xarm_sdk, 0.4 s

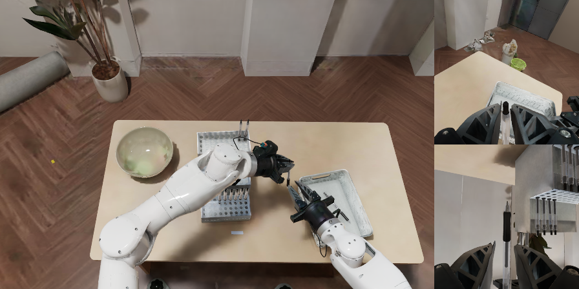R 534 -218 250, 84 47 -28, -49 87 0, 21. L 574 -191 317, 30 -83 -48, -85 -46 26, 9. Camera 68 8 1300, 50 2 -87, 6 -100 0
right.set_servo_cartesian([534.4, -218.0, 249.5, 179.5, 73.5, -151.5])
right.set_gripper_position(210)
left.set_servo_cartesian([574.5, -190.7, 317.2, 151.4, -57.1, -37.2])
left.set_gripper_position(93)

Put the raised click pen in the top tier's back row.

right.set_servo_cartesian([520.6, -271.5, 231.0, 184.4, 66.6, -147.7])
right.set_gripper_position(214)
left.set_servo_cartesian([600.7, -153.1, 334.1, 155.0, -57.8, -37.7])
left.set_gripper_position(0)
